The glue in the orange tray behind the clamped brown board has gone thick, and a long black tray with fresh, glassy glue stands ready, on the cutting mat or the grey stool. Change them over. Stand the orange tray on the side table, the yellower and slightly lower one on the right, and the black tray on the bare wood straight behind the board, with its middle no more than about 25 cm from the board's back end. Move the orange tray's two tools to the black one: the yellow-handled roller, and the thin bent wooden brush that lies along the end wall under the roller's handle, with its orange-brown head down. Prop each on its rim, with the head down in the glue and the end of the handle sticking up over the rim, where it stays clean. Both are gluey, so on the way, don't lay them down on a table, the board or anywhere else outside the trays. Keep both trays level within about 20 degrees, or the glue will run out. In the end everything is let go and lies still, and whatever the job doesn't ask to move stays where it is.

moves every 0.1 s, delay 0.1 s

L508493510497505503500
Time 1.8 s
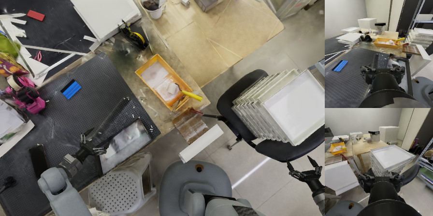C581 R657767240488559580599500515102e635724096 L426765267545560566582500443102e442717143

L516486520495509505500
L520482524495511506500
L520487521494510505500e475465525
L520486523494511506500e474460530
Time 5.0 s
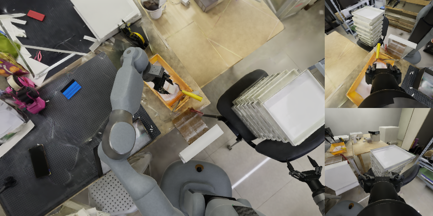C581 R657767240488559580599500515102e635724096 L511767321550584482464502407049e463666252

L515506508501506502500
L516506506500505502500
L511505505500504501500
L508503504500503501500
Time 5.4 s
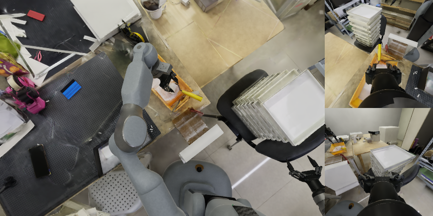C581 R657767240488559580599500515102e635724096 L516769323547586479458501409049e469668256

L507502504500502501500e515498507
L507502503500502501500e514497507
L503503503
L505502503500502500500
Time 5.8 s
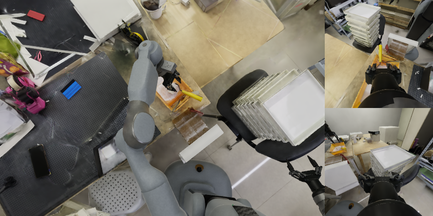C581 R657767240488559580599500515102e635724096 L519770324546586478455500411049e475669259

L506503502500503500500
L505502503
L502500502
Le503496501
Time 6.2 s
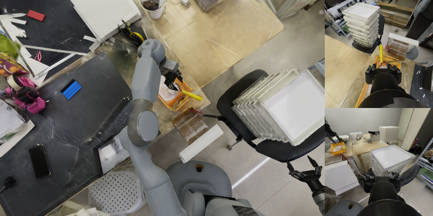C581 R657767240488559580599500515102e635724096 L521771325545586477453501412049e478670260

Le503495501
hold
hold
hold
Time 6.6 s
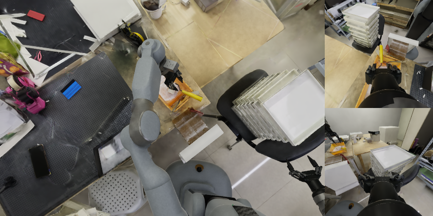C581 R657767240488559580599500515102e635724096 L521771325545586476453501412049e478669260

hold
hold
hold
hold
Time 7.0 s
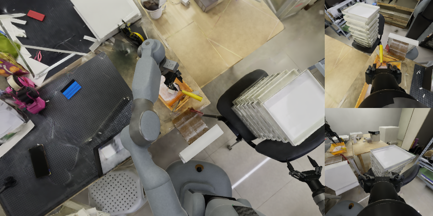C581 R657767240488559580599500515102e635724096 L521771325545586476453500412049e478669260

L510509495
L517517490
L516518485
L512516488
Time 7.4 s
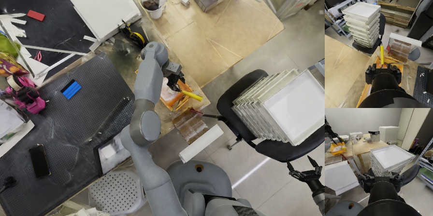C581 R657767240488559580599500515102e635724096 L525774323545586477453501412049e479669261

L509515491
L508514492
L506511493
L505509495
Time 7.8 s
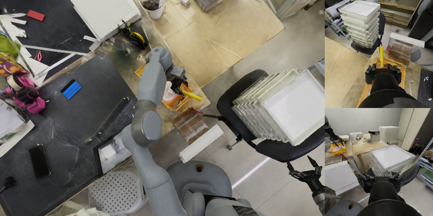C581 R657767240488559580599500515102e635724096 L529780321545586477453501412049e479670261

L503508496e505497502
L503507496e505497502
L502506496
L503506497
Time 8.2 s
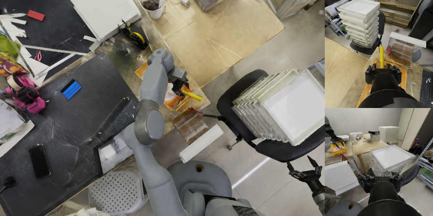C581 R657767240488559580599500515102e635724096 L531782320545586477453501412049e481670262

L503507497
L501505497500500501460
L499503498500500501460
L499501498500500501463
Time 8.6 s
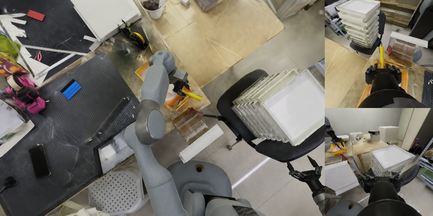C581 R657767240488559580599500515102e635724096 L532784319545586477453501412022e482671262

L499501499500500501478
L499501498499500500478
L499501498499500500478
hold
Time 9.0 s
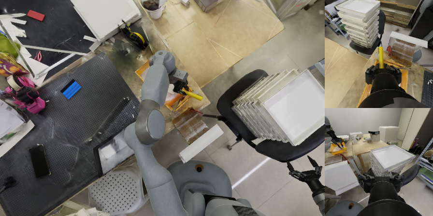C581 R657767240488559580599500515102e635724096 L532784319545587477453501412022e481670262

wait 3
L499484499
L498467499500499500490
L487466497500494497490
L476477490499490495490
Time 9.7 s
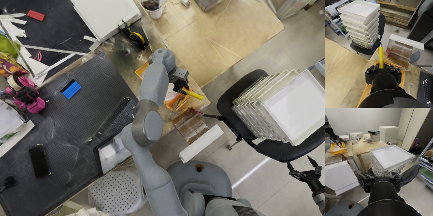C581 R657767240488559580599500515102e635724096 L531776319545586478455501411022e478665260

L470485485498489495490
L485489490499493496490
L485490491499493496490
L478490487499491495490
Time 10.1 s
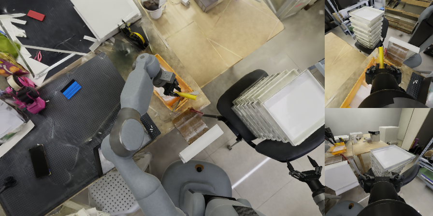C581 R657767240488559580599500515102e635724096 L521771314553583482467501406022e465660252

L468490487499489494490
L481493490499493496490
L481493490499493496490
L476491488499491495490
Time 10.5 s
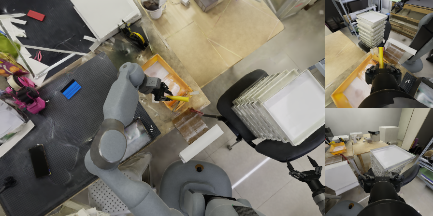C581 R657767240488559580599500515102e635724096 L511767309560579488478501402022e453659243

L467493486499488495490
L481495491499492496490
L481495490499493497490
L475494487499490496490
